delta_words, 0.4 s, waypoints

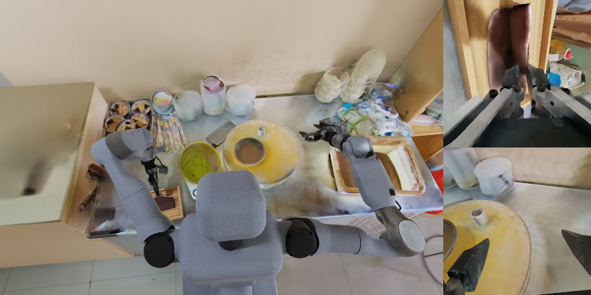R 409 1043 732, -39 58 71, 88 1 47, 88. L -333 1205 454, 17 75 -64, 18 -66 -73, 9. Camera 1273, -1 86 51, 100 1 0

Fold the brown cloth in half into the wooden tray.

L left 4 down 9 away 3 tipnear 3 close 9
